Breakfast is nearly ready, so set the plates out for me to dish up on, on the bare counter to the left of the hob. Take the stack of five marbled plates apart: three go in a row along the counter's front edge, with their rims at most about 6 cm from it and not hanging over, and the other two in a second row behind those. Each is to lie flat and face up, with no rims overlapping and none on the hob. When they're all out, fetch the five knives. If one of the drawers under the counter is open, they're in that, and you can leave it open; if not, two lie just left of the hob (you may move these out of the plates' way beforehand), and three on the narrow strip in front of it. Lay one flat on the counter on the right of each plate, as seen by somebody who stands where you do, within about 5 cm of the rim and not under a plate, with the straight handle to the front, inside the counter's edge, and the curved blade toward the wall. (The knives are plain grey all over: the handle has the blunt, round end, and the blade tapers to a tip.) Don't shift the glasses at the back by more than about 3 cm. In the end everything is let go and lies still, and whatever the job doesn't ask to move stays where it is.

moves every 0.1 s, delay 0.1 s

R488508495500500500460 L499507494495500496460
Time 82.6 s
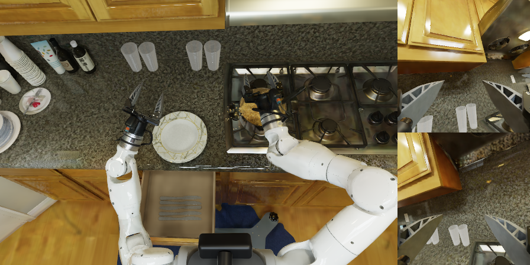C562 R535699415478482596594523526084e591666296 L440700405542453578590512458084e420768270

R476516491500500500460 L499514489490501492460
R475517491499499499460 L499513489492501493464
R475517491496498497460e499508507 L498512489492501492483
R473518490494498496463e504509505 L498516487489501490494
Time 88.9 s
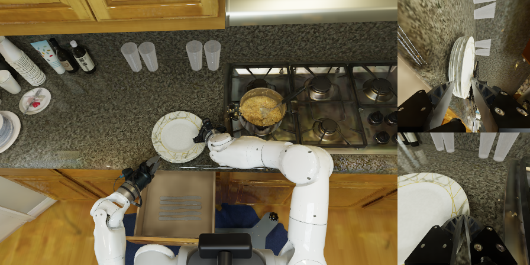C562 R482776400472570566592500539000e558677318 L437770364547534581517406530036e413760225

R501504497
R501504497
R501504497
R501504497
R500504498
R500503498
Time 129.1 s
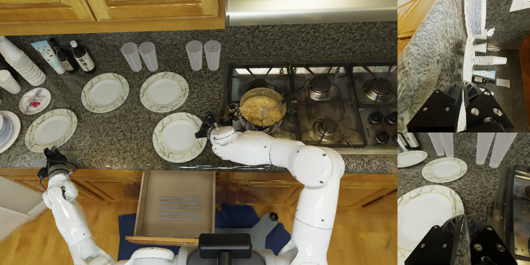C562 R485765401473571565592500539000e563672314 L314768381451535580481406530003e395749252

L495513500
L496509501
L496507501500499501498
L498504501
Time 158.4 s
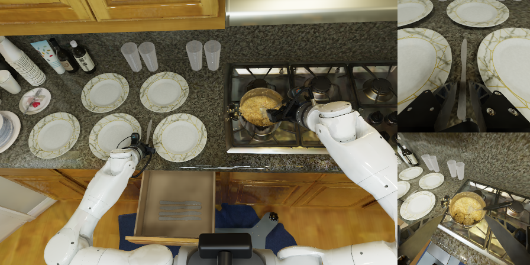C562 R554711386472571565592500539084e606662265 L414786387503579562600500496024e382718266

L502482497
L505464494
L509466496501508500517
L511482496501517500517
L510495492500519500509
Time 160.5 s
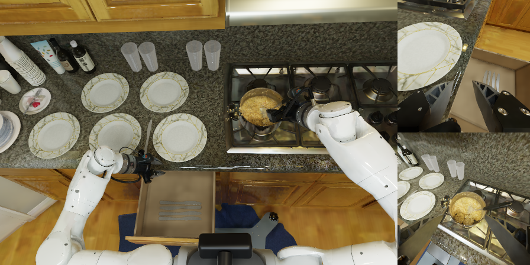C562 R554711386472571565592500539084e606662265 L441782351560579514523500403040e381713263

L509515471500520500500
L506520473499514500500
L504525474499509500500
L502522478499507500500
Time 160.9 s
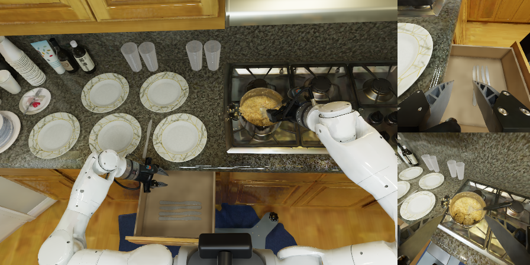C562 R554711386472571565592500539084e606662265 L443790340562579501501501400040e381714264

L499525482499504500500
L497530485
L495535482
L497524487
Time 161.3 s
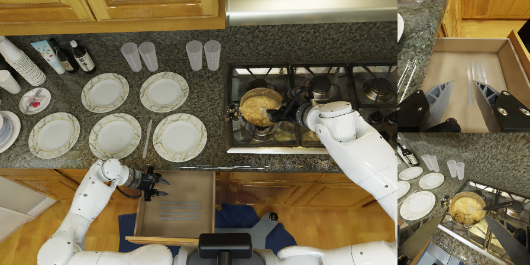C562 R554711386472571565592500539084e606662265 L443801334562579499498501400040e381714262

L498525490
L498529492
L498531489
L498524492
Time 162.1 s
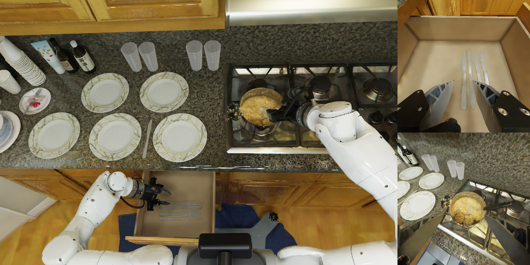C562 R554711386472571565592500539084e606662265 L442818330562579499498500400040e382718263

L501509499
L502508499
L502508499
L501508499
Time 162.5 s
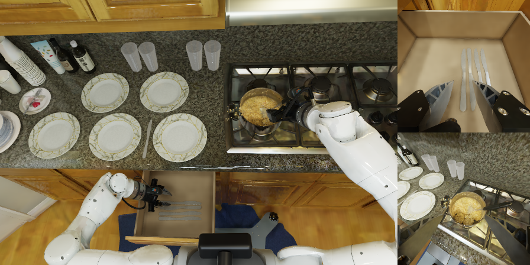C562 R554711386472571565592500539084e606662265 L442822329562579498498500400040e382720263

L501507499
L501504499
hold
hold
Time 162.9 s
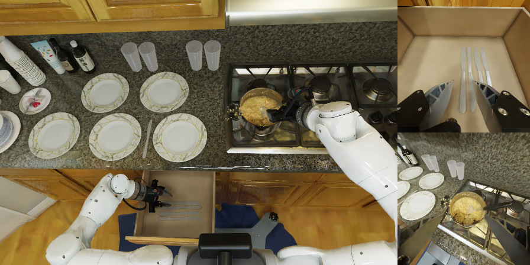C562 R554711386472571565592500539084e606662265 L442823329562579498498500400040e383721264

hold
L500512500500501500482
L500523501500501500482
L500523499500500500490
L499518499
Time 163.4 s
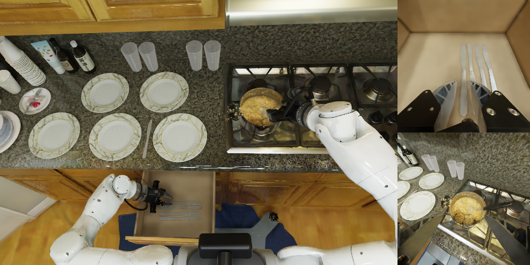C562 R554711386472571565592500539084e606662265 L442830329562579498497500400023e384724265

L499512500
L500509500
L500505500
L500504499
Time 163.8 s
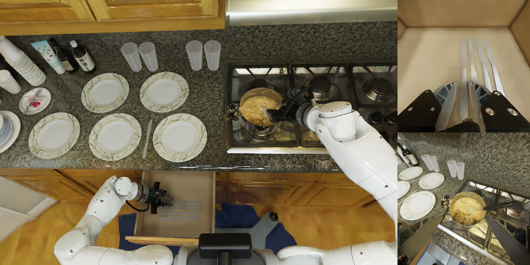C562 R554711386472571565592500539084e606662265 L442833330562579499497501400023e384727266

L499504498499499500478
L499504498499499501478
L499504495499500501490
L498504495499500501490
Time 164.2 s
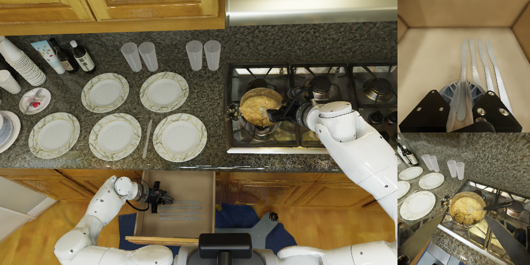C562 R554711386472571565592500539084e606662265 L443833331562578500498501400011e384726266

L498498495499500501490
L498492495
L500481498
L501473501
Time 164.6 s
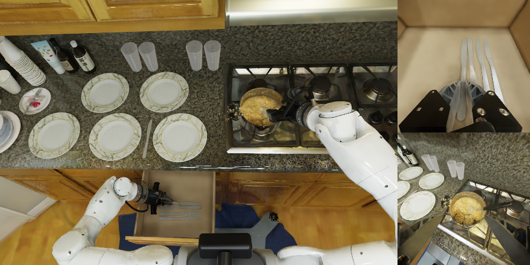C562 R554711386472571565592500539084e606662265 L442830329561579498498499400011e384725265

L501481503
L501493502
hold
hold
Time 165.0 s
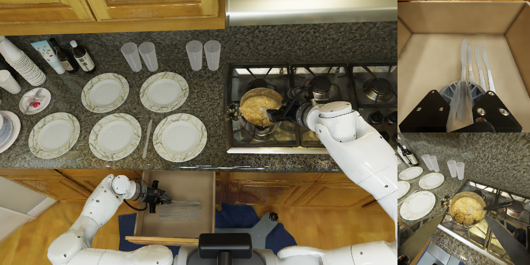C562 R554711386472571565592500539084e606662265 L442826329561579499498500400011e382721264

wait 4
L505481502
L511463505
L515450510
L517446509
L517445514
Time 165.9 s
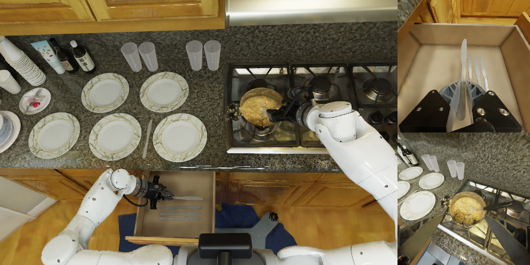C562 R554711386472571565592500539084e606662265 L447808331561579498498499400011e382717263

L516446518
L514448526
L512451532
L508457541501498499490
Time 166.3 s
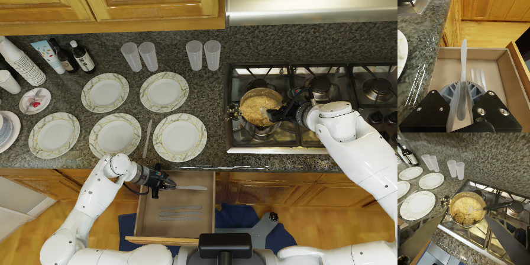C562 R554711386472571565592500539084e606662265 L453787340561579497497499400011e383717268

L506461547501495499490
L503471544502495500490
L500479538502497500490
L499484535500497500490
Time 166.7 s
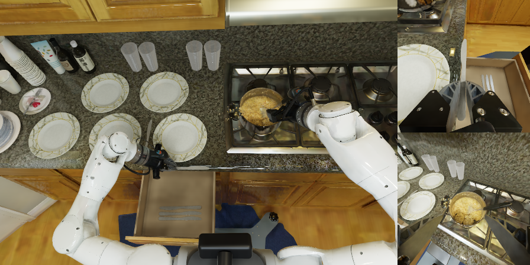C562 R554711386472571565592500539084e606662265 L455775357561579502503500400011e387720280

L499490524
L499492524500498500490
L498492531500497500490e511489523
L500489536501497500490e513485526
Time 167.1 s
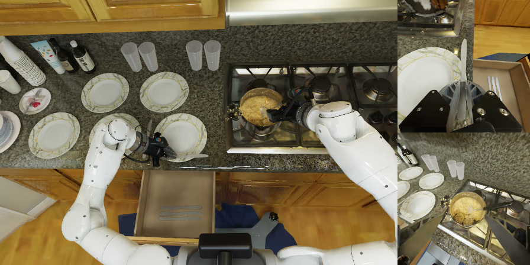C562 R554711386472571565592500539084e606662265 L455770368562578503506500400011e392720289

L496494524
L499496524500498500490
L500497532499497500490
L502495536500497500490
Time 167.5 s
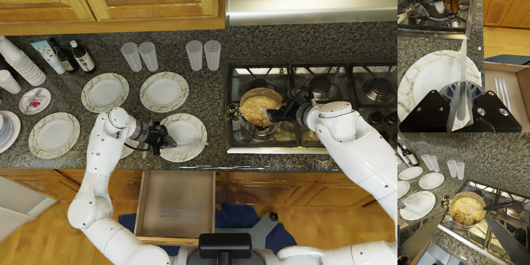C562 R554711386472571565592500539084e606662265 L455767380562579505509500400011e397716298

L500496524e514485517
L500498525500495500490e512485514
L499501532500492502490
L502500528500493501490
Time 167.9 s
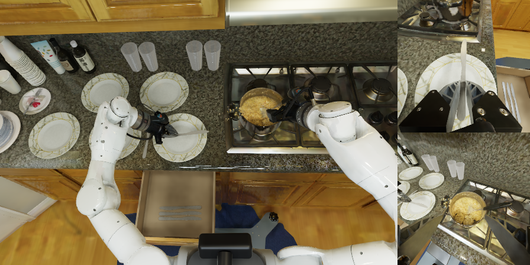C562 R554711386472571565592500539084e606662265 L456766392561578510516500401011e403712305

L502500525500488500490
L501501527500482500490
L505502526500482500490
L506503525500482500490e498500498
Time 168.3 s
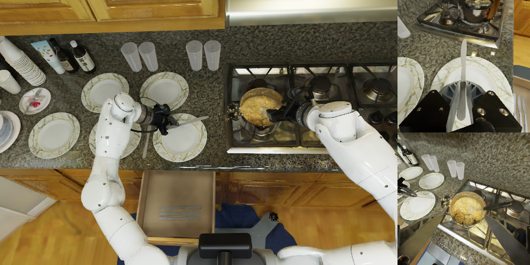C562 R554711386472571565592500539084e606662265 L457765403557578524538500407011e406712307

L507504524500482500490e499502499
L505506524500482501490
L508506524501482499490
L510506524501482499490
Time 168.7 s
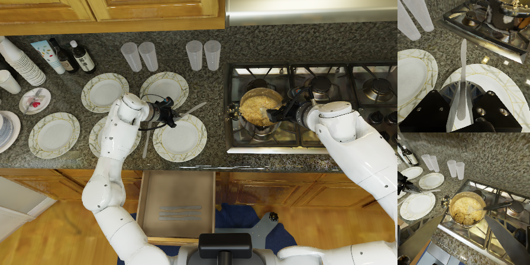C562 R554711386472571565592500539084e606662265 L459767414549578540562501422011e407715308

L510507524500482500490
L512506524500482499490
L512507524500482499490
L511508525500482499490
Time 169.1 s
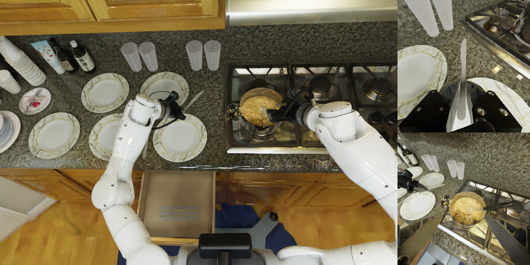C562 R554711386472571565592500539084e606662265 L463769425536577552582500442011e413719311

L508509525500482500490
L504509525500481502490
L506509525500481502490
L508508525500482501490
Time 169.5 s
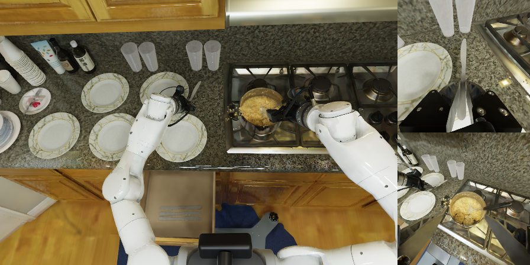C562 R554711386472571565592500539084e606662265 L466771436520577561595501467011e423719316

L508509524500481499490
L507510524500480499490
L507516517500486499490e536492510
L504518511500491499490e526491506
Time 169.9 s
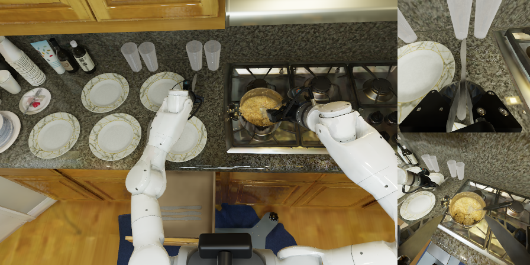C562 R554711386472571565592500539084e606662265 L471775445507576564600498491011e439720321

L492513507500494502490
L497512502
L498512501
L499514500
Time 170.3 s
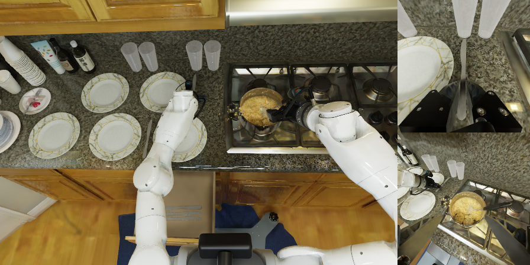C562 R554711386472571565592500539084e606662265 L469780447503576565600499496011e444719322

L499513499
L498511499
L498507499
L498507500e501497501
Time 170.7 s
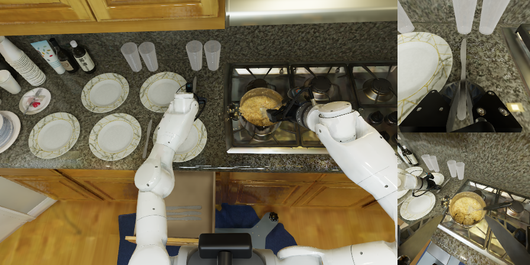C562 R554711386472571565592500539084e606662265 L470783447503576564600499496011e444720322

L499508500e502497501
L495508500
L497506500
L498505500499500501514
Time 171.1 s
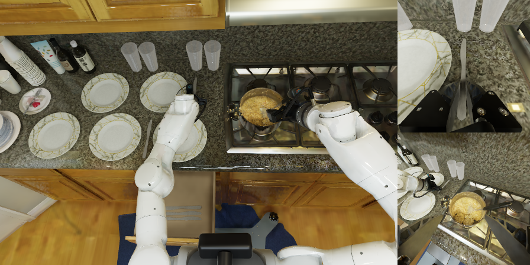C562 R554711386472571565592500539084e606662265 L470785447503576565600499496011e445720322

L498503500499500501514
L498501500500500501511
L497501500
L498502499
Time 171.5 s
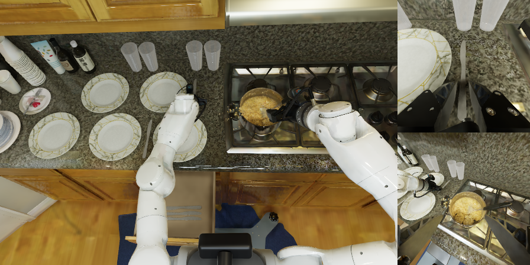C562 R554711386472571565592500539084e606662265 L469786447503577564600500496024e445720322

L499502499
hold
hold
L499483496
L498465493
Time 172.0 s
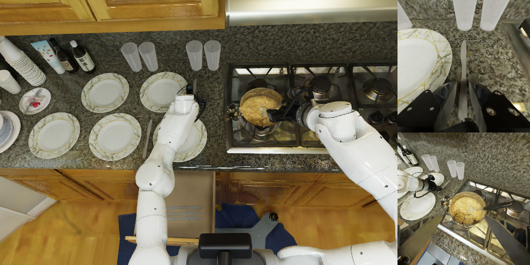C562 R554711386472571565592500539084e606662265 L468785446501577563600501497024e441720321

L498466484501508499516
L497477474501515499516
L494493478500511500509
L499496477500512500500e465492487
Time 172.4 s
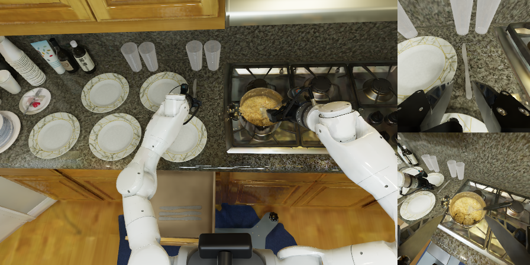C562 R554711386472571565592500539084e606662265 L465776439510577563599500484039e426719317

L497497469500515501500e457487483
L487497474500511503500
L494498473500513501500
L494497468500516500500
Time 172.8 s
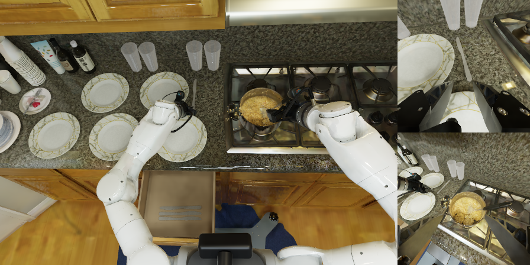C562 R554711386472571565592500539084e606662265 L464775427522577559594500465040e412716311

L489498473500512501500e472482482
L493497472500512501500e476479483
L492497467499515502500
L489499473499512502500
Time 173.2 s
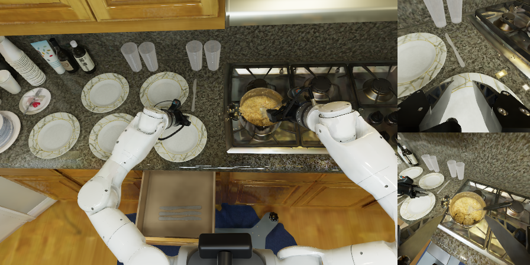C562 R554711386472571565592500539084e606662265 L460775414532578553585501447040e401710303

L492497474500512500500
L492497468500515500500
L491498474500511501500
L493498474500512501500
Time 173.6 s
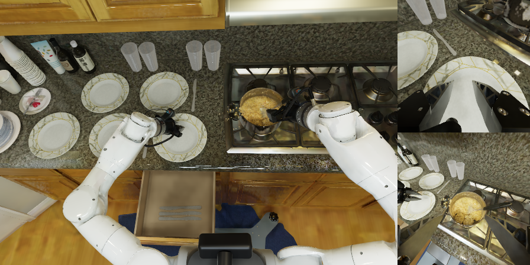C562 R554711386472571565592500539084e606662265 L456774403540579546574501433040e394707295

L493497468500516500500e488488483
L490498476499511500500
L490499475499511501500
L491497469500515501500
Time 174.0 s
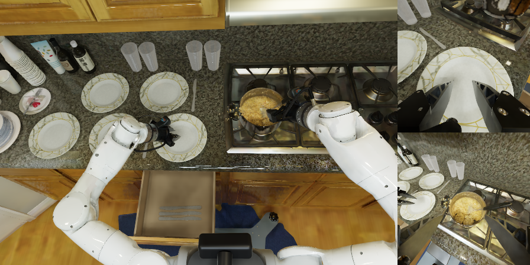C562 R554711386472571565592500539084e606662265 L454774391549579536559501419040e390704289

L491498476500511501500
L493498476500512500500
L493498469500515500500
L491499476500511501500
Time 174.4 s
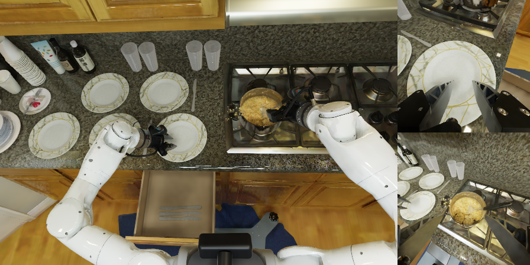C562 R554711386472571565592500539084e606662265 L450774379554580526542501409040e388702284

L493501476500512501500
L493503469499516500500
L493503477499511500500
L493504479500510501500
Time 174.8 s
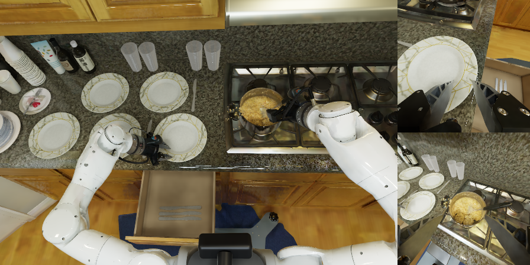C562 R554711386472571565592500539084e606662265 L447775369558580515525500403040e386702281

L493506471500515501500
L495506478500511500500
L495509480500504500500
L494514473500502500500
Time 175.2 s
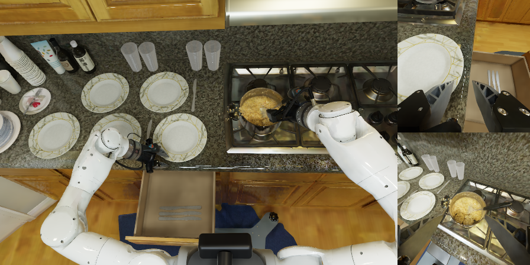C562 R554711386472571565592500539084e606662265 L445777360559581507511501401040e385703278

L494517467499502500500
L497511477
L499513479500502500500
L498518476
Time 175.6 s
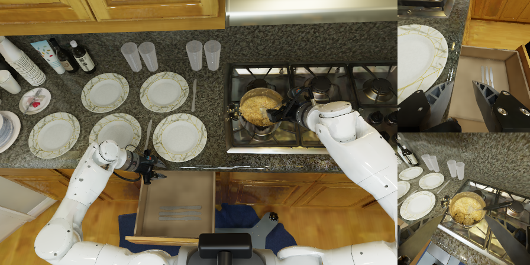C562 R554711386472571565592500539084e606662265 L442783349558581505508501400040e382705269

L497523470499502500500
L499515479
L499516480
L498521477501502500500
